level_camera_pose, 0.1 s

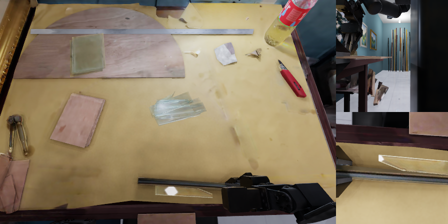R 209 550 -55, -26 96 0, -2 -1 100, 19. L -76 577 -192, 100 0 0, 0 100 0, 3. Camera 572, 2 94 33, 100 -2 0
R552637236474596500498499600019 L481644202600500500500600500003

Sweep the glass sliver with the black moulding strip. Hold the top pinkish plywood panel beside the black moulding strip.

R552638234474596500496499600015 L481644203600500501500600500000
